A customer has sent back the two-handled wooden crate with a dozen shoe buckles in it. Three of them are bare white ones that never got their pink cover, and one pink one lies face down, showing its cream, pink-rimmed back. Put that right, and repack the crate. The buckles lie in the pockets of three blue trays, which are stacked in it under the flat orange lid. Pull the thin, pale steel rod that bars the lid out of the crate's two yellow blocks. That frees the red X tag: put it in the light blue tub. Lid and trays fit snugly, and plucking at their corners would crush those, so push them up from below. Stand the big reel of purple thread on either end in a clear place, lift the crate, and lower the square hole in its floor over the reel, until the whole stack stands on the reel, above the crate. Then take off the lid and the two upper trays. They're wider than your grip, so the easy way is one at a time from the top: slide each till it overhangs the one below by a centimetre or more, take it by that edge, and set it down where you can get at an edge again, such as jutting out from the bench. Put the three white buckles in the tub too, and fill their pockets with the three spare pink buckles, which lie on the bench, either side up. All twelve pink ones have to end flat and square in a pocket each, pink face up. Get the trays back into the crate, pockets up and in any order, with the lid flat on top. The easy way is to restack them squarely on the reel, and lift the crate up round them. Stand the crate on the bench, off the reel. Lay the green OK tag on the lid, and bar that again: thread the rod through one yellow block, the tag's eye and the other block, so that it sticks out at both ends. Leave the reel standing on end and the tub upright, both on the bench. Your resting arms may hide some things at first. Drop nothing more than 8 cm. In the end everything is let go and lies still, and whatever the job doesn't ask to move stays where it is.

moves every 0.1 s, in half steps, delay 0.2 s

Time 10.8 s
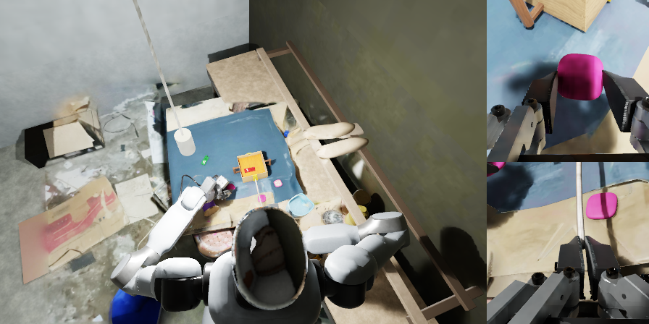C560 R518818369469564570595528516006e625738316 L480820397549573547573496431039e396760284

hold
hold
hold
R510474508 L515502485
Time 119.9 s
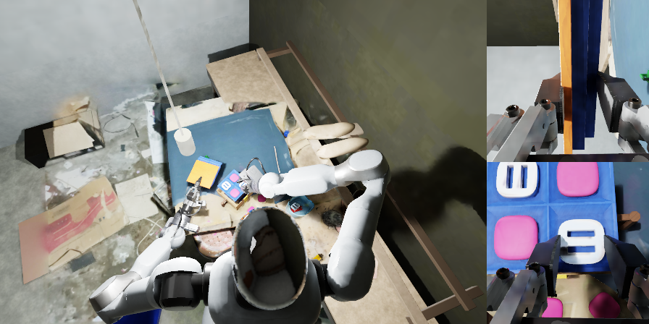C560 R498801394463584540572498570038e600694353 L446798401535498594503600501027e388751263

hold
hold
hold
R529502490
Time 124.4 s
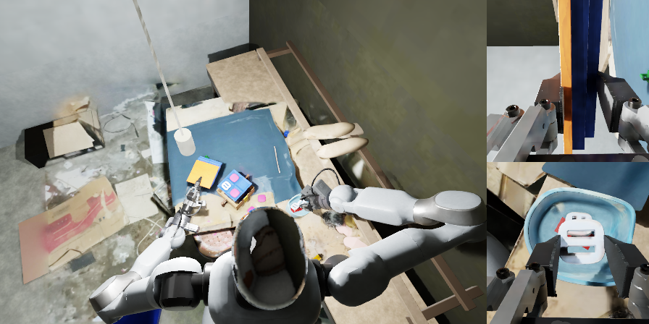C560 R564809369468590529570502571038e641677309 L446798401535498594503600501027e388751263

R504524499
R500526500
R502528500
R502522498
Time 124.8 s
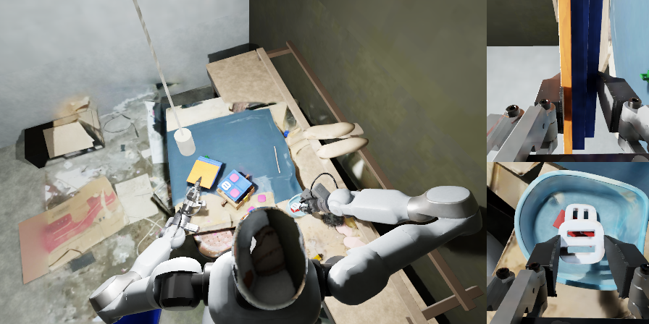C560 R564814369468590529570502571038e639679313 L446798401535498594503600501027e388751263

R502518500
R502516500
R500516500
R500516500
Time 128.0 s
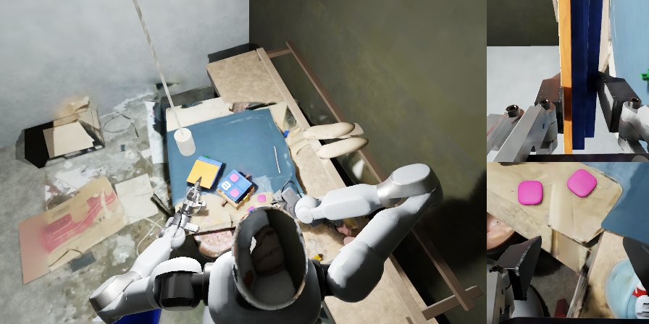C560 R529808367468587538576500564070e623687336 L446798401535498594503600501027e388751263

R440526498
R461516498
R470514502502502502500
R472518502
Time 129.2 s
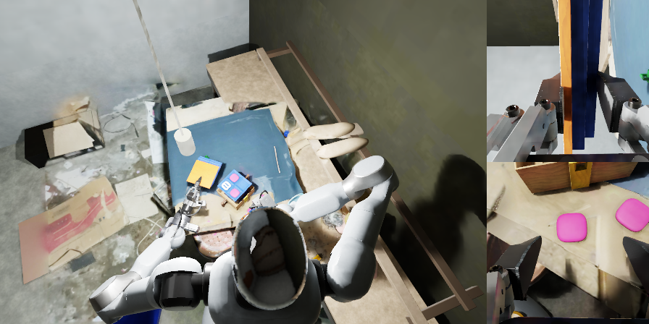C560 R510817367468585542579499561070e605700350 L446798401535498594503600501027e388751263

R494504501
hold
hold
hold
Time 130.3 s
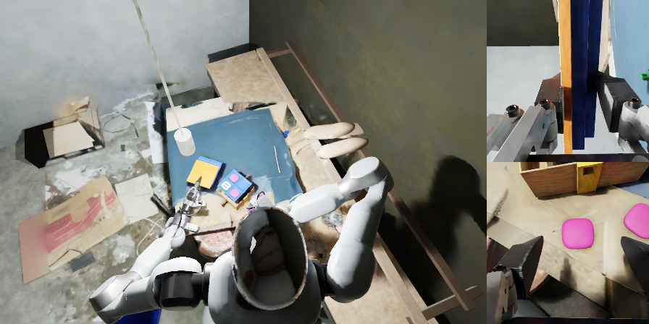C560 R507821368468584543578498562059e602704351 L446798401535498594503600501027e388751263

R495554515503496495500
R497548513
R502534508
R501520504
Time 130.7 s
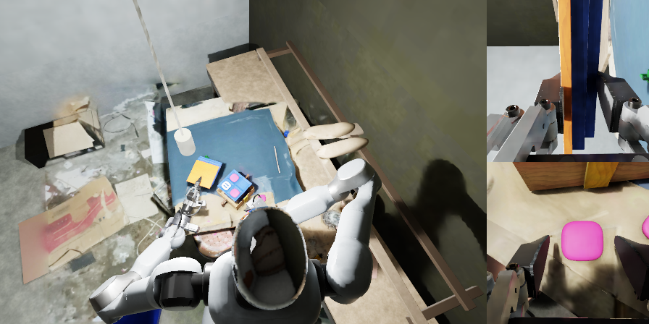C560 R505832371469584544576494565057e596710353 L446798401535498594503600501027e388751263

R500506502
hold
R502502500500500500460
R502502500500500500460
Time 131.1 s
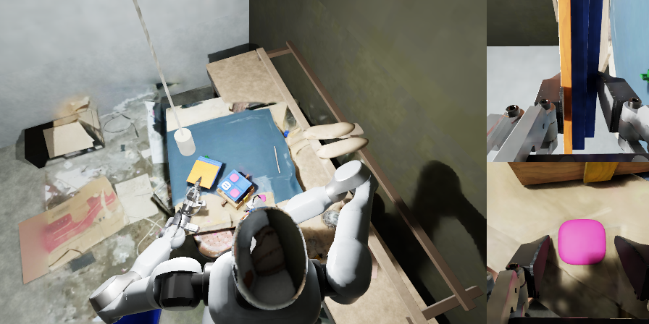C560 R505834372469584544576494565057e595712353 L446798401535498594503600501027e388751263

R502502500500498500460
R502500500500498500463
R502500500500500498463
R502502500500500498463
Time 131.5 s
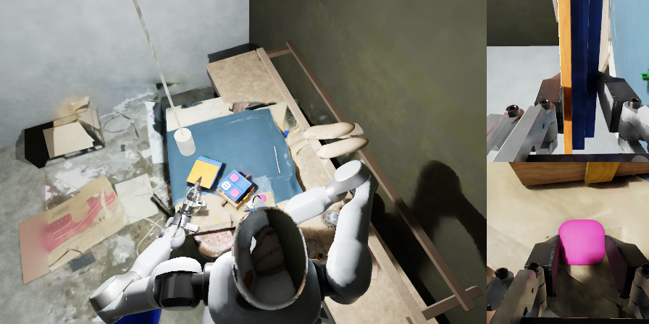C560 R505834372468584544576494565039e595712353 L446798401535498594503600501027e388751263

R502466500e518484496
R502430502e531464494
R497440505
R495474503
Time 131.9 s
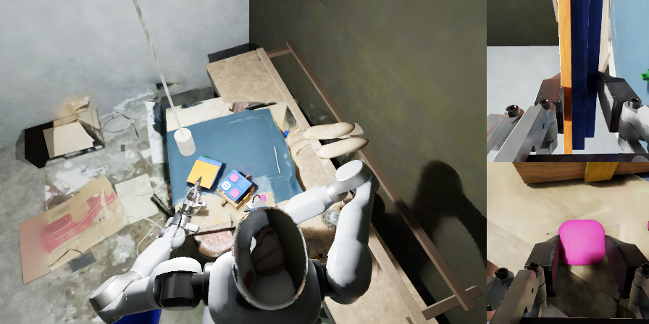C560 R505827372469585544576494565039e597710353 L446798401535498594503600501027e388751263

hold
hold
hold
hold
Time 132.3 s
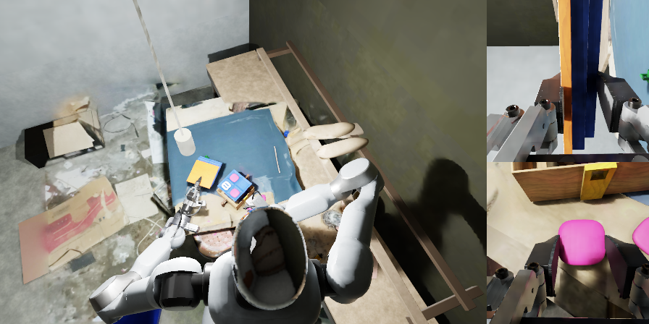C560 R505824372470585543576494565039e599704352 L446798401535498594503600501027e388751263

hold
R498458509
R494418520500498502490
R480390535
R479392535
R470410551501496504490
R463426571501492506490e507464496
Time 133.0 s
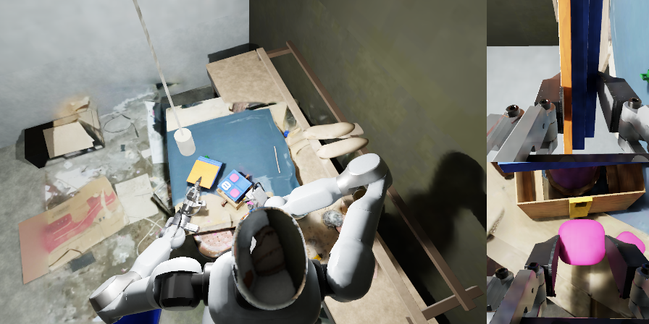C560 R504808376469585543575494566039e602697352 L446798401535498594503600501027e388751263

R472460571503496505490e500486500
R481482555
R484498534500498502490
R485498526
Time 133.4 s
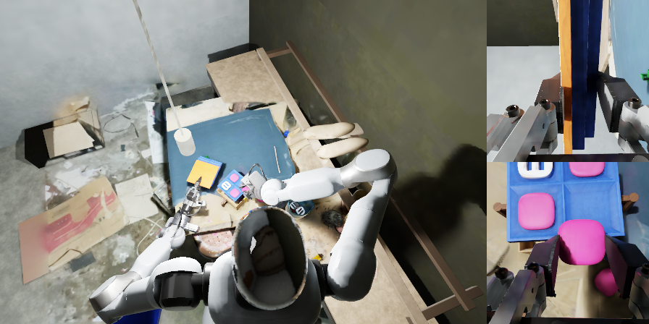C560 R499799388465584542573496568039e602691352 L446798401535498594503600501027e388751263

R489498525
R488496521
R489498518500498502490
R491498516
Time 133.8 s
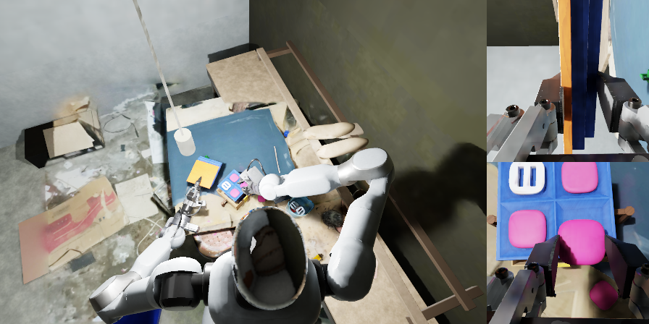C560 R496799392464584541572497569039e601691353 L446798401535498594503600501027e388751263

R491498518
R491498514
R492496510
R495498503
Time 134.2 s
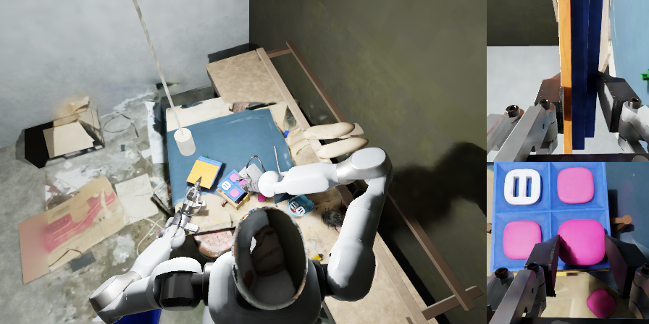C560 R496799394464583541572497569039e600691353 L446798401535498594503600501027e388751263

R494498501
R496498501
R496498501
R496498501
R496498501
R496498501
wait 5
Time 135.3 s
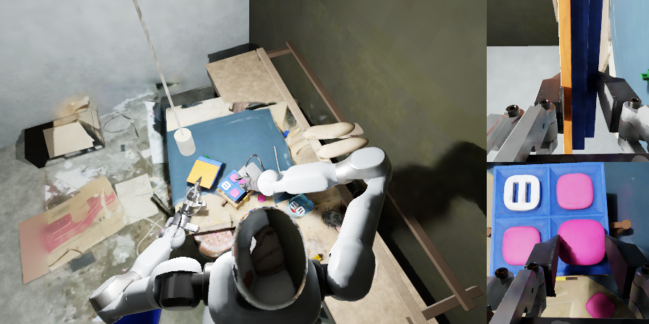C560 R495799395463583541571497570039e599692353 L446798401535498594503600501027e388751263

R498516500500496500490
R498532502498494502490
R502540502
R506536501
R502520500500500498514
R504510497500500498506
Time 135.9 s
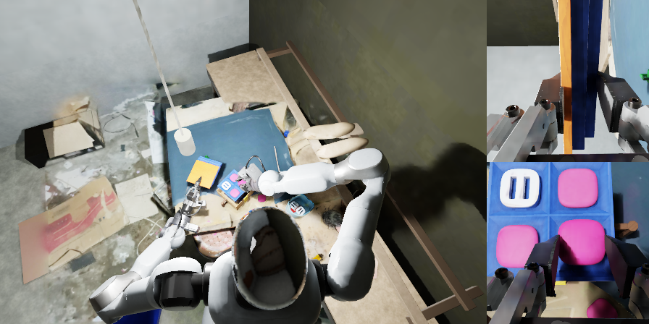C560 R494804396461583540570498571039e599693353 L446798401535498594503600501027e388751263

R502504498
R504504497
R504504497
R504504497
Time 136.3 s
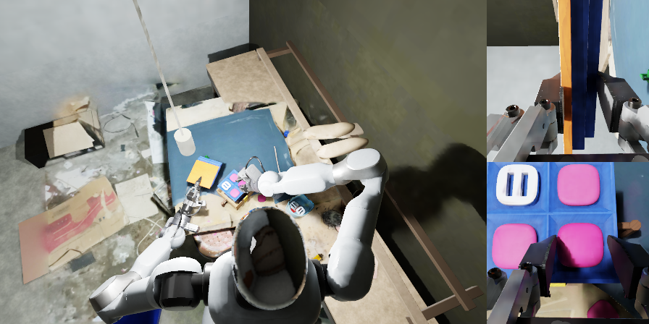C560 R494805396462583540570498571044e598694354 L446798401535498594503600501027e388751263

R502480498
R500458498
R488434502502498500540
R478424502502498502540
R469420500502498502540
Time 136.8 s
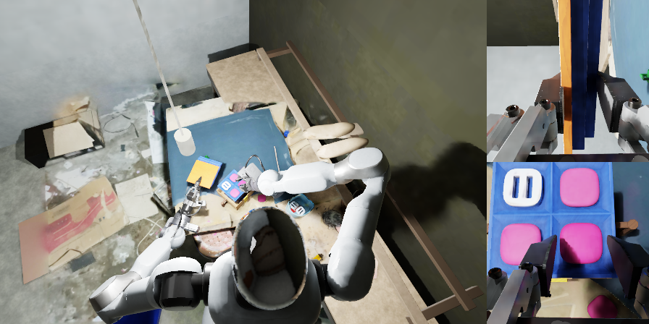C560 R494799395462584540570498572054e598690353 L446798401535498594503600501027e388751263

R467420499502498500526
R477450498502498500514
R490480500502498502506e494482501
Re496490501
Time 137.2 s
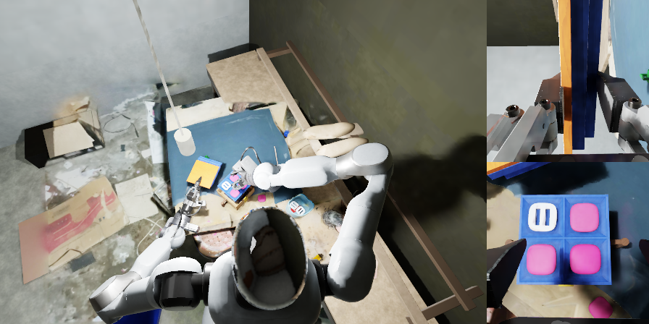C560 R488785395461583540569497572098e598684353 L446798401535498594503600501027e388751263

hold
hold
hold
hold
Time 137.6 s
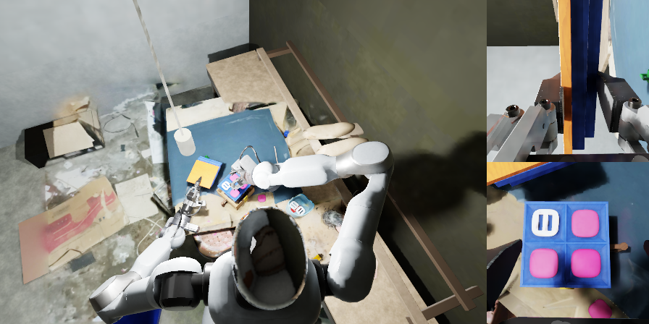C560 R489785395461583540569497572099e597683354 L446798401535498594503600501027e388751263

R488510500500500500460
R477522498498500500460
R473530499498500498460
R476532501500502498474e464510515
R474530501500502500486
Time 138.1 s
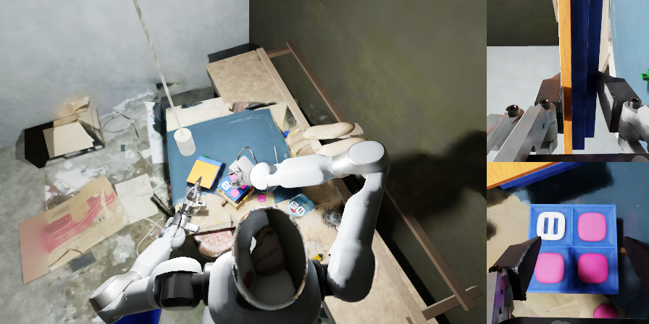C560 R485788395461583539568497573059e593684355 L446798401535498594503600501027e388751263

R477532498500500500494
R477532498
R475532499
R473536499
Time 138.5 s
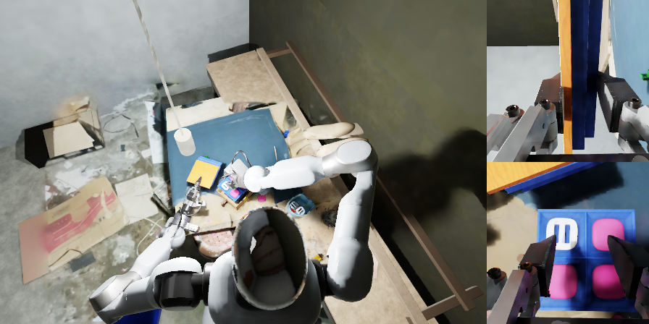C560 R479794394461583540569497573045e586687358 L446798401535498594503600501027e388751263

R474542501
R486552501
R496554503e494556501
R504538501e505548497
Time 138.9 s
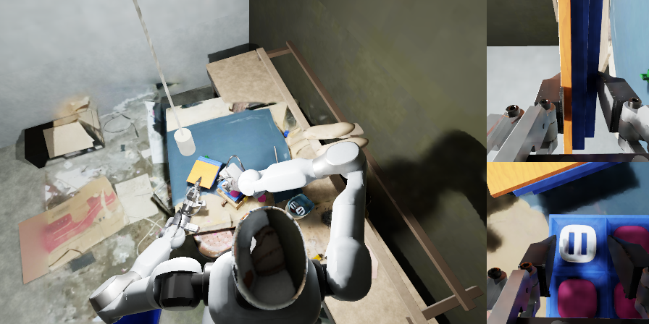C560 R474802394461583540568497573045e581694359 L446798401535498594503600501027e388751263

R502520500
R501508504
R502508502
R502504500
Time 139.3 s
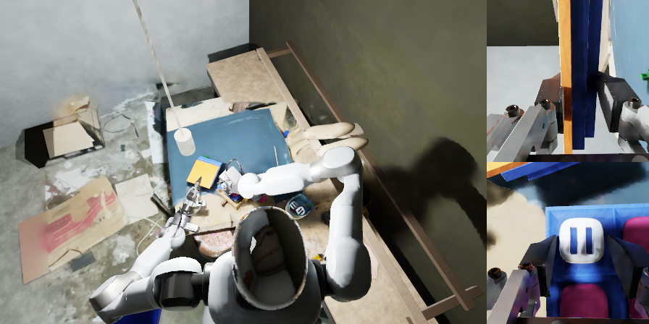C560 R474806394461583540569497573045e581698359 L446798401535498594503600501027e388751263

R502504500498500500460
R502504500498500500460
R502502502500502500465
R502502502500502498465
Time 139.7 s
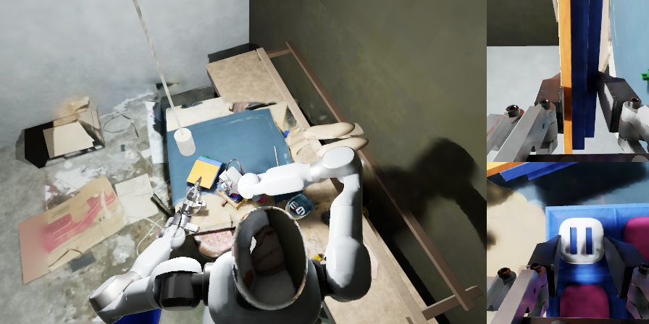C560 R474806394461583539568498573037e581699359 L446798401535498594503600501027e388751263

R502504502500500498465
R512470498e522490496
R521436494
R514446499
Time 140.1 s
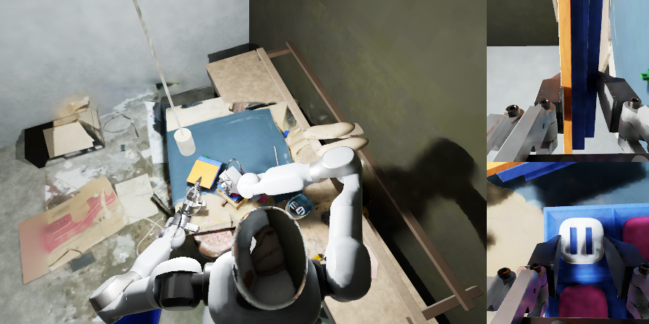C560 R475806393462584539568497573037e582698359 L446798401535498594503600501027e388751263

R500476500
hold
hold
hold
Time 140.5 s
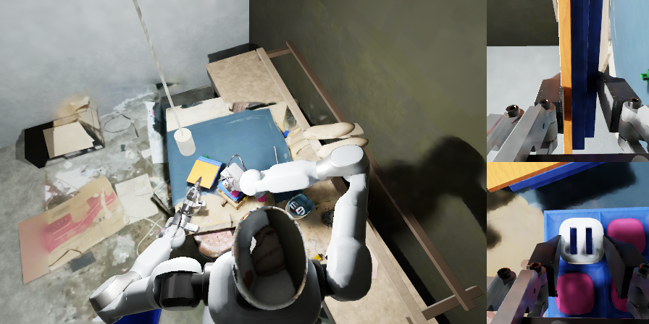C560 R477798394461583539569497573037e587695358 L446798401535498594503600501027e388751263

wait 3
R531500492498502500490
R558498484496502499490
R574498481
R572496481
R573498477498500498490
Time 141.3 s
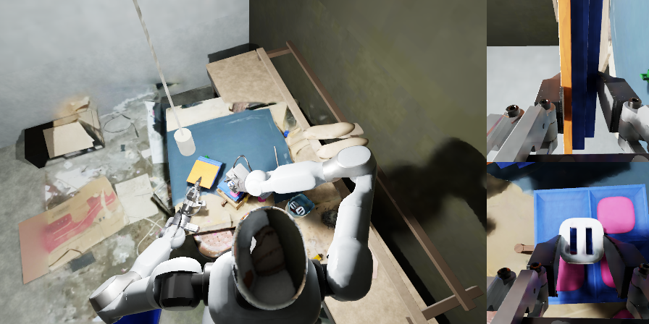C560 R488798391463584538569498572037e595693355 L446798401535498594503600501027e388751263

R571498477e554472473
R542498487e527474484
R544500487498500498490
R558498484
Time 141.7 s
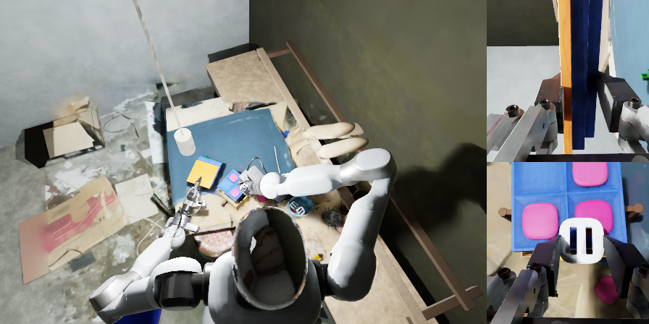C560 R499798387463585537569499572037e606689350 L446798401535498594503600501027e388751263

R574498483498500498490
R546500487
R544500487498500498490
R558498482
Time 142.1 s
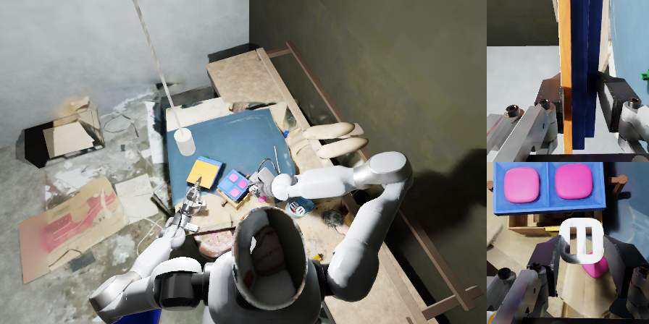C560 R510798385464586536570499572037e613686345 L446798401535498594503600501027e388751263

R576500481497502496490e549474458
R544500487e524476477
R543498489
R558500484498500500490
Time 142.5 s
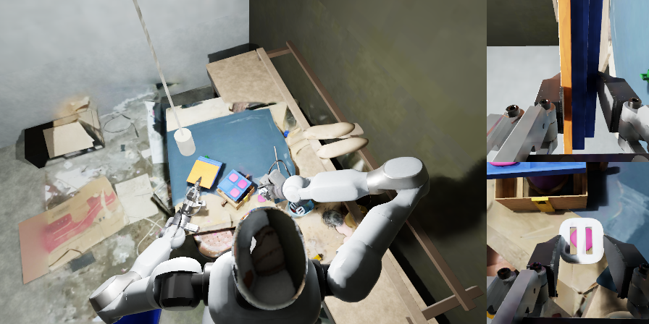C560 R521798381465587534570499571037e621684338 L446798401535498594503600501027e388751263

R575502479
R546500487498500498490e523478471
R544504487e517478474
R556504487498500498490
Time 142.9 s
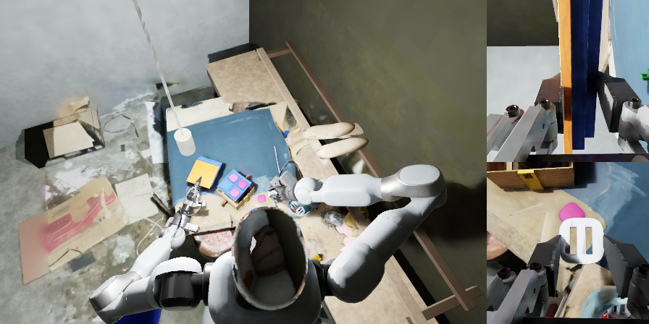C560 R532799378466588533570501571037e628681330 L446798401535498594503600501027e388751263

R576510481
R545504489
R544508487498502498490
R556510485e522488459
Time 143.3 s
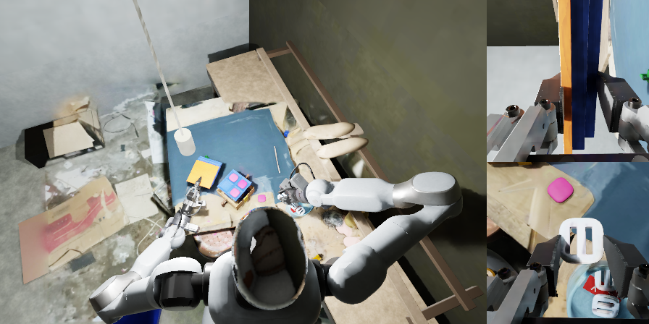C560 R543800375466589532570501571037e635679321 L446798401535498594503600501027e388751263

R568514484496502499490e525486452
R547508489
R540506494
R535506493
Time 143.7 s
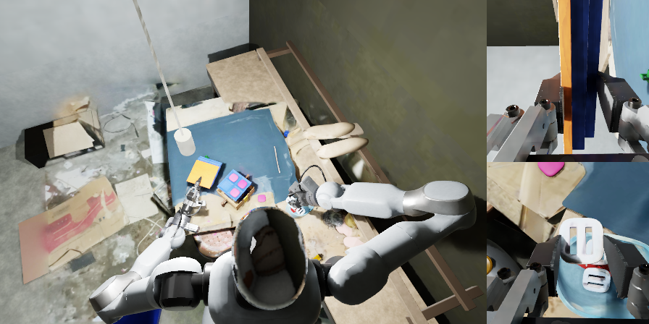C560 R552802372467589530570502571037e638678314 L446798401535498594503600501027e388751263

R535508493e506490480
R530506496498500498490e502484489
R526504497
R520502500
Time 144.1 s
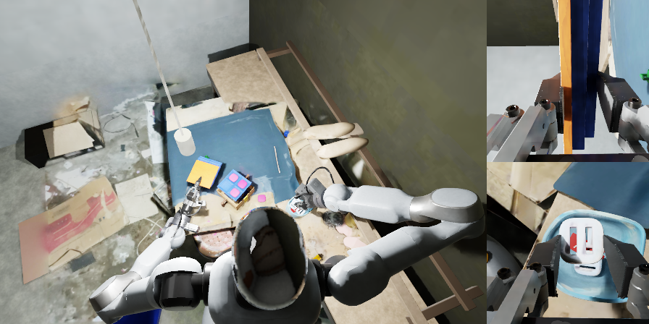C560 R559803370467590529570503571037e641677309 L446798401535498594503600501027e388751263

R518504498
R516504499e500488498
R516502499e498486498
R516502499
